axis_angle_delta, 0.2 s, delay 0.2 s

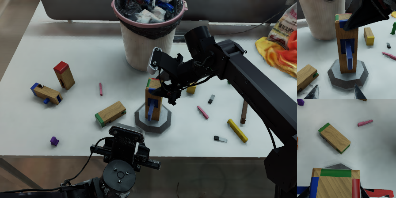R 426 3 187, 12 69 -71, 99 -16 0, 48. L 272 55 175, 95 -19 -25, -20 -98 0, 36. Camera -2 12 716, 58 2 -81, 6 -100 2

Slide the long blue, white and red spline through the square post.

right position: 0.0 -0.1 0.0; rotation: -0.01 0.00 1.00 10.0; gripper: 3.4
left position: -0.1 0.2 -0.3; rotation: 0.37 0.82 0.45 0.6; gripper: 3.7
